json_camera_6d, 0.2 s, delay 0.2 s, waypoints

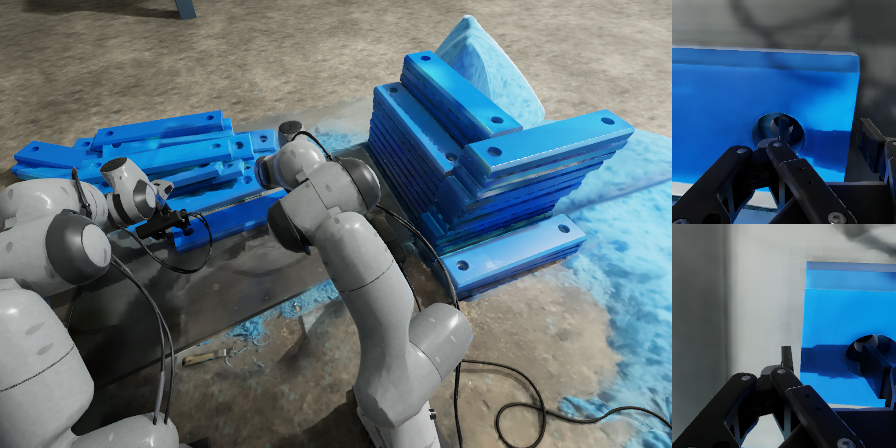R -126 -124 1259, 1 45 89, -89 41 -20, 53. L -535 41 1137, 11 58 81, -88 43 -19, 52. Camera 944, 0 -62 -78
{"right": {"position": [-0.126, -0.124, 1.259], "rotation": [0.452, 0.793, -0.408, -0.892, 0.407, -0.197], "gripper": 0.053}, "left": {"position": [-0.535, 0.041, 1.137], "rotation": [0.458, 0.693, -0.557, -0.882, 0.432, -0.187], "gripper": 0.052}}

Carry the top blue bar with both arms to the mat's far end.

{"right": {"position": [-0.121, -0.138, 1.220], "rotation": [0.449, 0.795, -0.407, -0.893, 0.403, -0.198], "gripper": 0.052}, "left": {"position": [-0.534, 0.025, 1.102], "rotation": [0.449, 0.697, -0.559, -0.887, 0.422, -0.185], "gripper": 0.052}}
